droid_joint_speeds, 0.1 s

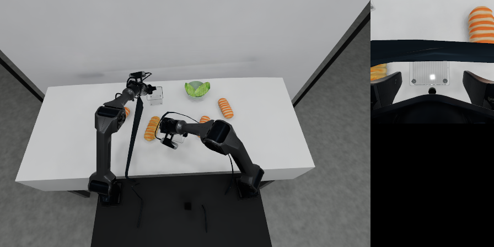R joints 52 125 -83 -31 52 -83, 306 6 114, 39 -15 -91, -35 -94 0, 100. L joints -14 137 -102 12 27 -29, 569 179 112, 55 -5 -83, -7 99 -11, 39. Camera -190 -13 1071, 48 -3 -87, -5 -100 1

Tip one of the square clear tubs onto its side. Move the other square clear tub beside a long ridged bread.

[0.00, 0.00, 0.00, 0.00, 0.00, 0.00, 0.00, 0.00, 0.00, 0.00, 0.00, 0.00, 0.00, 0.62]
